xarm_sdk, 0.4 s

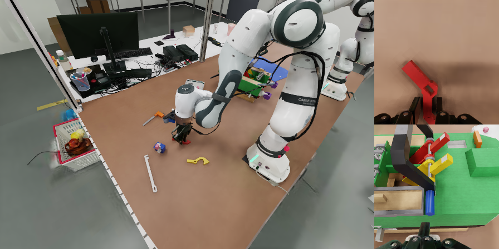R 507 -85 199, -15 65 -74, 97 22 -1, 0. L 346 794 14, 0 0 -100, 13 -99 0, 24. Camera -50 1170 752, 47 -48 -74, -66 -75 7
right.set_servo_cartesian([507.1, -85.5, 198.6, -179.5, -42.1, 102.6])
right.set_gripper_position(0)
left.set_servo_cartesian([346.4, 794.0, 13.8, 179.9, -0.2, 7.6])
left.set_gripper_position(226)

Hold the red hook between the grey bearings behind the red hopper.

right.set_servo_cartesian([499.1, -82.7, 207.7, -177.9, -41.6, 98.6])
right.set_gripper_position(287)
left.set_servo_cartesian([346.4, 794.0, 13.8, 179.9, -0.2, 7.7])
left.set_gripper_position(0)
